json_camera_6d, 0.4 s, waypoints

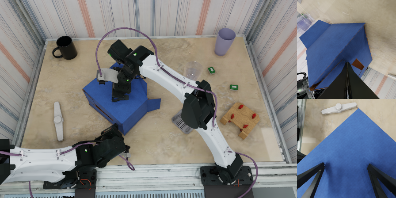R -138 -35 915, -49 46 74, -6 -87 50, 90. L -134 109 910, 18 -53 83, -77 45 45, 0. Camera 936, -1 -50 -87
{"right": {"position": [-0.138, -0.035, 0.915], "rotation": [-0.870, -0.202, -0.450, -0.056, -0.866, 0.496], "gripper": 0.090}, "left": {"position": [-0.134, 0.109, 0.910], "rotation": [0.614, 0.716, 0.332, -0.769, 0.449, 0.454], "gripper": 0.000}}

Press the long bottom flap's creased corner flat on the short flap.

{"right": {"position": [-0.133, -0.026, 0.927], "rotation": [-0.886, -0.193, -0.421, -0.056, -0.859, 0.510], "gripper": 0.091}, "left": {"position": [-0.139, 0.115, 0.894], "rotation": [0.608, 0.719, 0.337, -0.775, 0.445, 0.448], "gripper": 0.000}}
